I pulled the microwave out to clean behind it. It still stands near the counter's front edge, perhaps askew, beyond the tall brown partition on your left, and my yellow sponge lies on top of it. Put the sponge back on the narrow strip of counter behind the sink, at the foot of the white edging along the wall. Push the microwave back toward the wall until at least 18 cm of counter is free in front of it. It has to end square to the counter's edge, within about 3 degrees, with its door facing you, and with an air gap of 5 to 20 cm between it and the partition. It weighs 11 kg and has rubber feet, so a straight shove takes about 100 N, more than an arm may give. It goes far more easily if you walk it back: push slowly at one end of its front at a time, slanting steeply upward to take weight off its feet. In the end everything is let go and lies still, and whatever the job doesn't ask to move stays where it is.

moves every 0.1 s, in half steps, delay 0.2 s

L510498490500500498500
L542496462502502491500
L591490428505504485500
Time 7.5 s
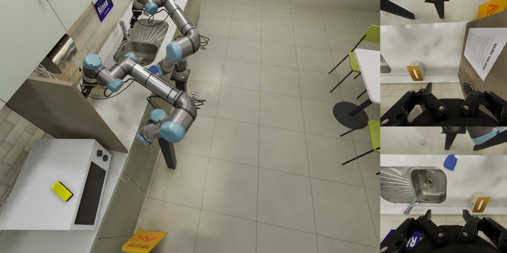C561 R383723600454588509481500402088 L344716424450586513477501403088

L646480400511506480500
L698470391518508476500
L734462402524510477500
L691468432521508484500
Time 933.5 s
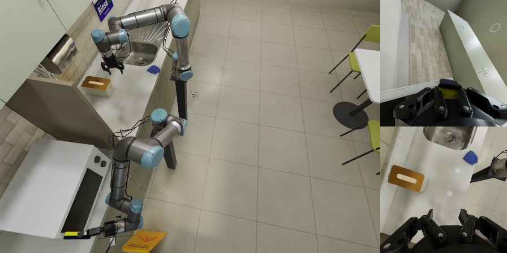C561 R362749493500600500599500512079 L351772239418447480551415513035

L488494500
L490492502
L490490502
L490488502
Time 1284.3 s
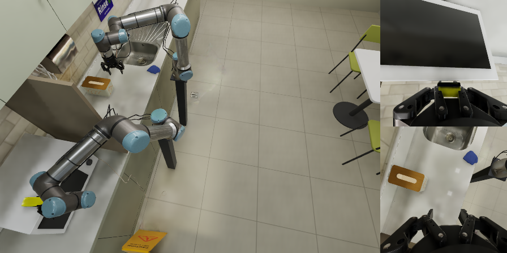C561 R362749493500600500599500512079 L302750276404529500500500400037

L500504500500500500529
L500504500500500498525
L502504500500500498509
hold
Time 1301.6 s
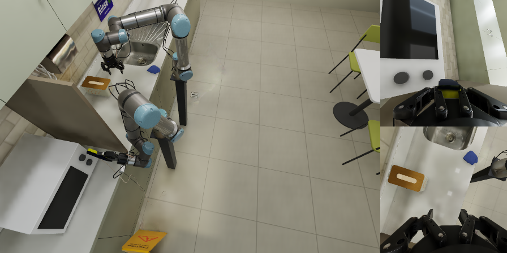C561 R362749493500600500599500512079 L353765345412453502547412499037

L476506515
L480504512
L482504511
L482504511500502500490
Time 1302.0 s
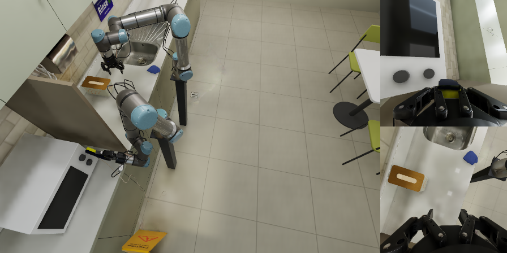C561 R362749493500600500599500512079 L350766347412453503547412499037

L484504511
L483504509
L485504509
L487504506502502498490
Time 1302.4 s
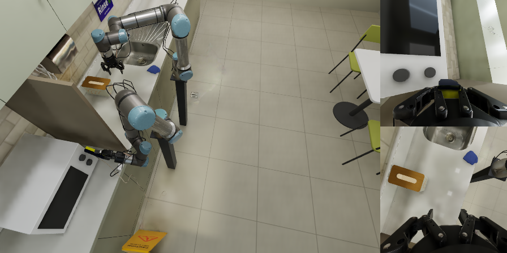C561 R362749493500600500599500512079 L348766349412452503548412499037

L489502504
L489502504
L488498502
L488498502
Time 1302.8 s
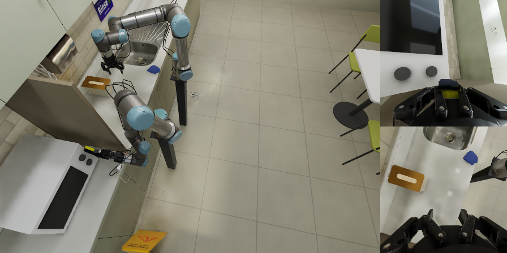C561 R362749493500600500599500512079 L346767350412453504547412498037

L490496502
L490496502
L490496502
L492496501
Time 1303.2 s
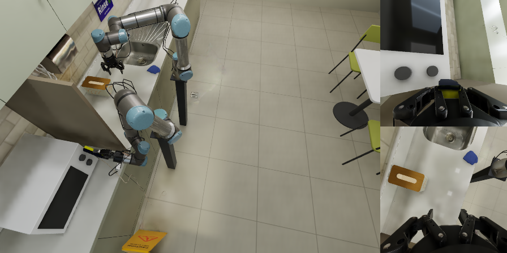C561 R362749493500600500599500512079 L345767350411454504546411497037

L492496501498502502490
L492496501
L492498499
L492498501
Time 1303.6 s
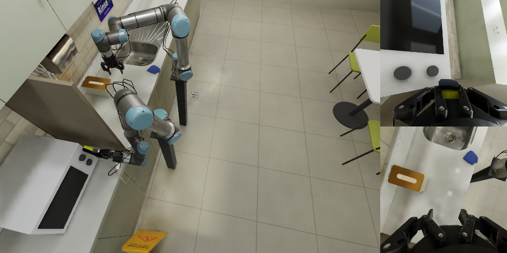C561 R362749493500600500599500512079 L344767350411454504546411497037

L490498502
L490498502
L492498499
L494498499
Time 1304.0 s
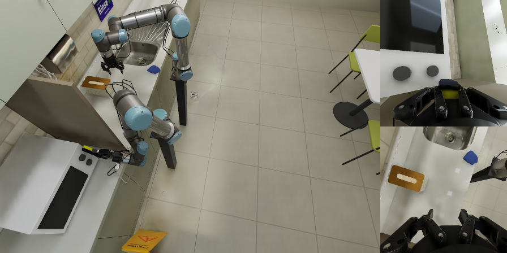C561 R362749493500600500599500512079 L343767351412453505547412497037

L496498499
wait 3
L498498498500502500490
L496498499
L494498501
L494500501500504500490
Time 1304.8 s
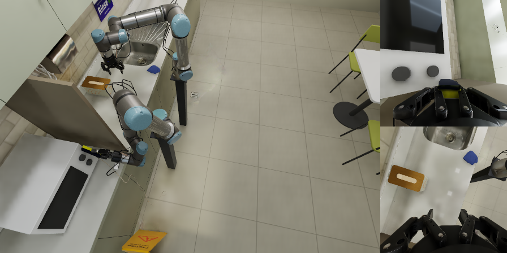C561 R362749493500600500599500512079 L342767350412453505547412497037

L494500501
L494500501
L494502501
L494502501
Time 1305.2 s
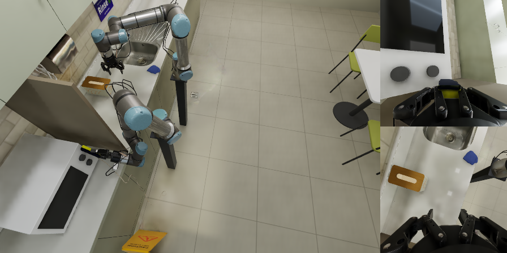C561 R362749493500600500599500512079 L341767351412453506547412497037

L496500501
L496500503
L496500503
L496498503
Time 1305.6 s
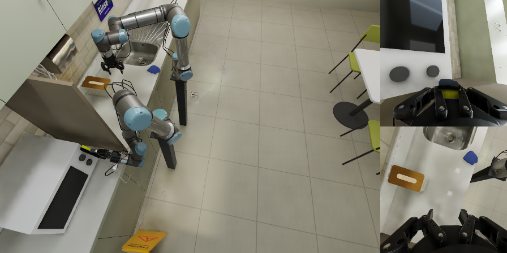C561 R362749493500600500599500512079 L341767351412453507547412497037

L497496505
L497496505
L495494507
L495492507
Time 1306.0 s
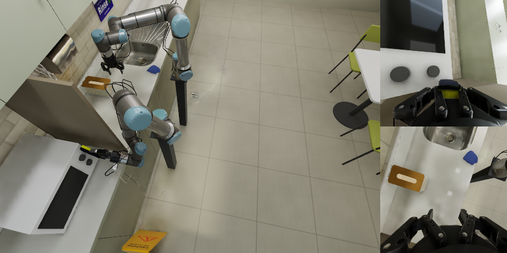C561 R362749493500600500599500512079 L340767350412453506547412496037

L495492507
L493492507
L495492505
L495494505
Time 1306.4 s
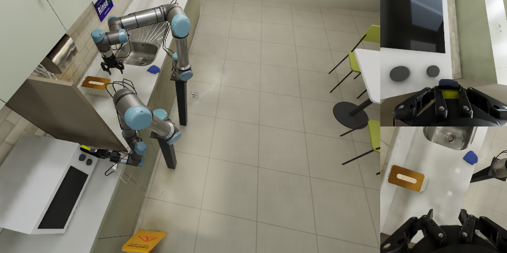C561 R362749493500600500599500512079 L340767351412453506547412496037

L495496505
L495496505
L495496505
L495498505
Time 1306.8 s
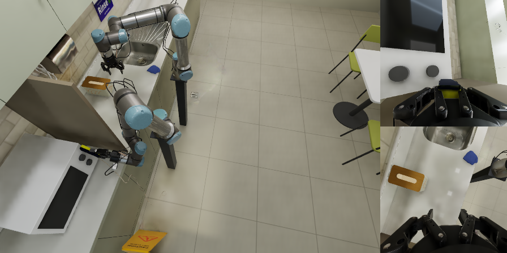C561 R362749493500600500599500512079 L340766351412453506547412496037

L494498503
L494498503
L494498503
L494498503
L494498503
L496498503
L494498503
L494498503
L494498503
L494496503
L495494505
L495492505
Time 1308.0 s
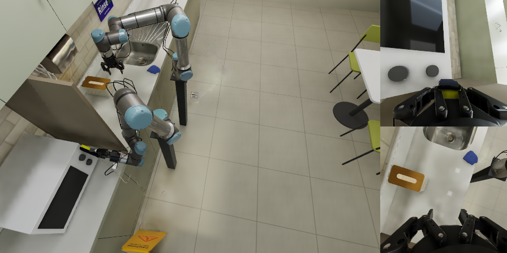C561 R362749493500600500599500512079 L340766351412453506547412496037

L493490505
L493490505
L493488507
L493488507
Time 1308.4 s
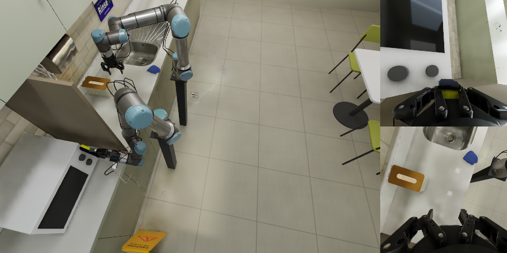C561 R362749493500600500599500512079 L340766351412453506547412496037

L491492508
L491490508
L493490505
L491492506
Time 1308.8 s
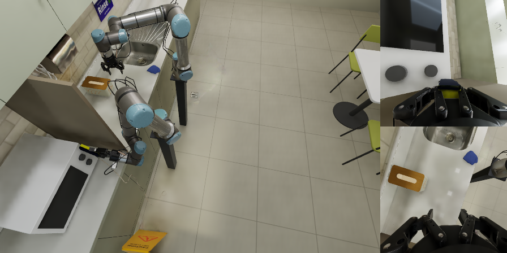C561 R362749493500600500599500512079 L340765352412453506547412496037

L491492506
L493492505
L493494505
L492498503
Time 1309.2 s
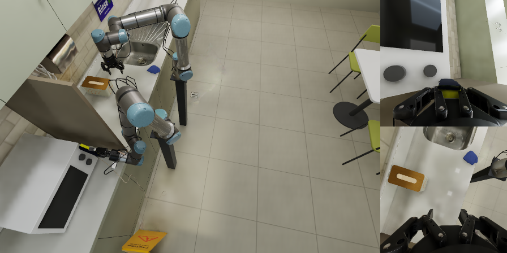C561 R362749493500600500599500512079 L340764352412453506547412496037

L492498503
L494498503
L494498503
L492498503
L494498503
L494498503
L494498503
L494498503
L494498503
L494498503
L494496503
L492494503
L492494503
L492494503
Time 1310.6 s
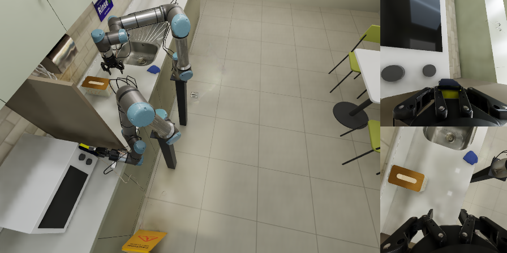C561 R362749493500600500599500512079 L340763352412453506547412496037

L493492505
L493490505
L491492506
L491494506
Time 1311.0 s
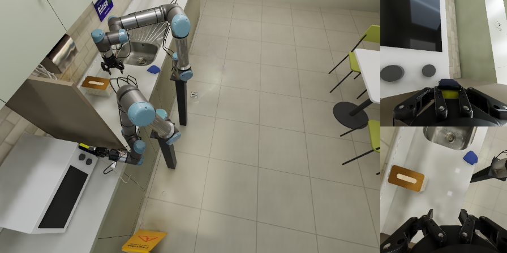C561 R362749493500600500599500512079 L339763352412453506547412496037

L491492506
L491490506
L489492506
L489492506
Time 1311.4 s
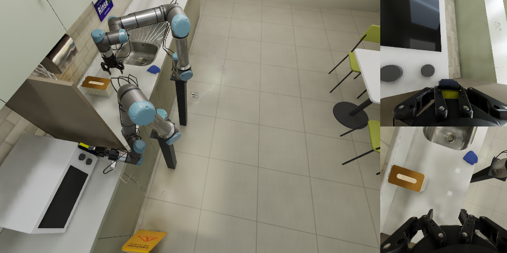C561 R362749493500600500599500512079 L339762353412453506547412496037

L491492506
L491494506
L491498504
L500500500
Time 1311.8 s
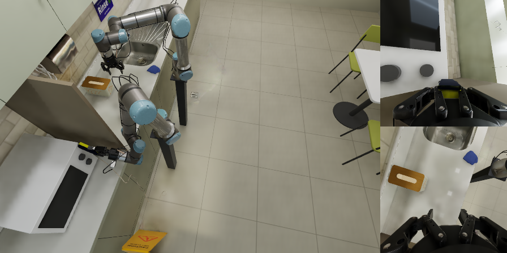C561 R362749493500600500599500512079 L339761353412453506547412496037

hold
L501510496
L501510496
L501510496
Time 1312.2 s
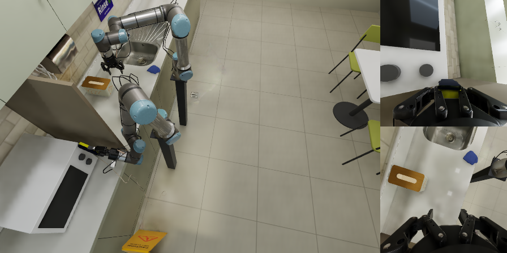C561 R362749493500600500599500512079 L339761353412453507547412496037

L502508498
L502504498
hold
hold
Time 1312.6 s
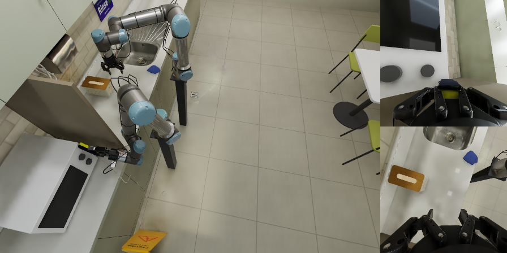C561 R362749493500600500599500512079 L339762352412453507547412496037

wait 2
L504500499
L508500499
L510500498
L508502499
L506506499
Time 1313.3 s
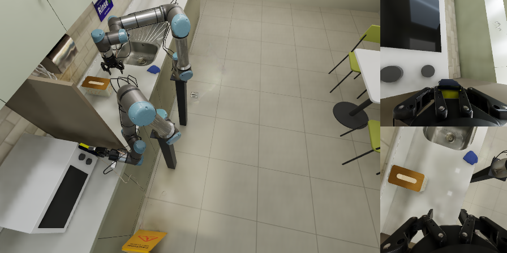C561 R362749493500600500599500512079 L340762352412453507547412497037

L504508499
L502512500
L502512500
L502512500
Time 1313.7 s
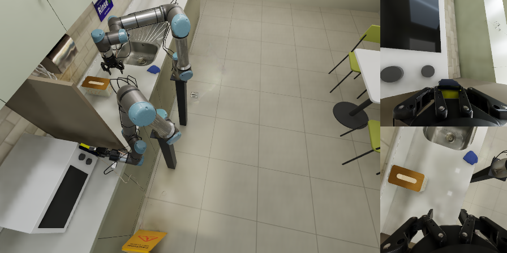C561 R362749493500600500599500512079 L341763352412453507547412497037

L502510500
L502510502
L502510502
L502508502
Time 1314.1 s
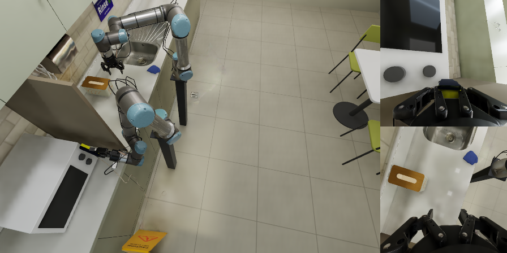C561 R362749493500600500599500512079 L341764352412453507547412497037

L502508502
L500508500
L500508500
L500510500
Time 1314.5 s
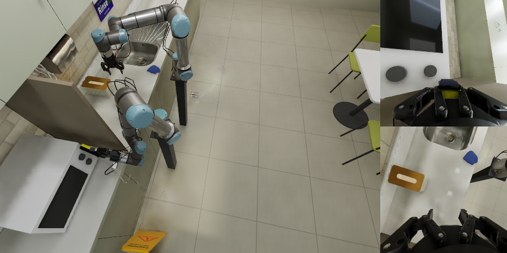C561 R362749493500600500599500512079 L341765352412453507547412497037

L500510500
L500508500
L502506500
hold
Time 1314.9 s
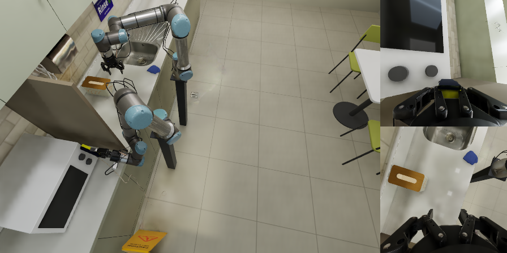C561 R362749493500600500599500512079 L341766352412453507547412497037

hold
hold
hold
L498500502
